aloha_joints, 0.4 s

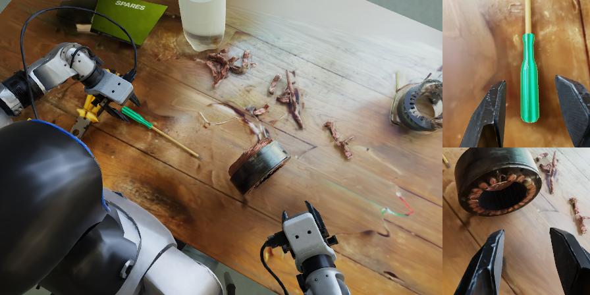R joints 27 -34 -43 -32 15 16 71, 188 -250 135, 67 49 -55, 71 -65 28, 37. L joints -31 65 -34 11 -15 -3 -75, 244 164 29, -6 -60 -79, -100 9 1, 38. Camera 62 -157 769, 26 13 -96, 45 -89 0
[-0.537, 1.135, -0.591, 0.188, -0.259, -0.047, -1.315, 0.47, 0.480, -0.599, -0.756, -0.564, 0.253, 0.274, 1.239, 0.45]

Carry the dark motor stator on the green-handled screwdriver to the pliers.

[-0.558, 1.120, -0.678, 0.235, -0.261, -0.091, -1.254, 0.46, 0.480, -0.600, -0.757, -0.565, 0.254, 0.275, 1.239, 0.44]
